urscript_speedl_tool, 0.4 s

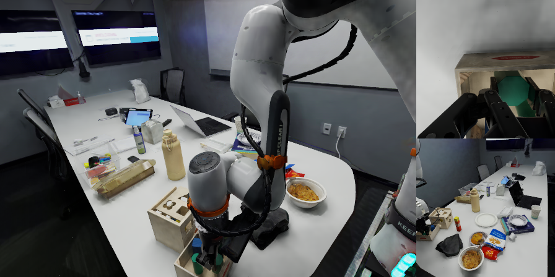R -29 569 373, 1 100 1, -55 1 -83, 37. Camera 615, -4 43 90, 100 10 0

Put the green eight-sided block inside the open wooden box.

speedl(in_tool([0.001, 0.000, 0.000, 0.00, 0.00, 0.00]), a=5)
rq_move(240)
